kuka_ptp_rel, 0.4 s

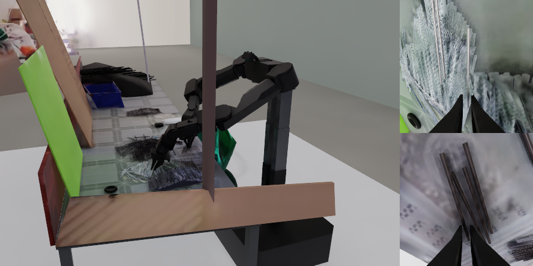R joints -57 34 93 -94 -67 -19 71, 392 -138 12, 0 0 -100, 71 -70 0, 10. L joints 62 -2 -61 24 -27 -47 -10, 659 88 14, 46 -11 -88, -86 20 -47, 10. Camera 995 1683 795, -33 -88 -34, -94 35 0

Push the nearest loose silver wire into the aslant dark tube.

R: PTP_REL {A1 0.01, A2 -0.08, A3 -0.01, A4 -0.11, A5 -0.03, A6 -0.19, A7 0.01}
R: GRIP(9.6)
L: PTP_REL {A1 -0.05, A2 -0.05, A3 0.13, A4 0.36, A5 0.12, A6 -0.18, A7 -0.37}
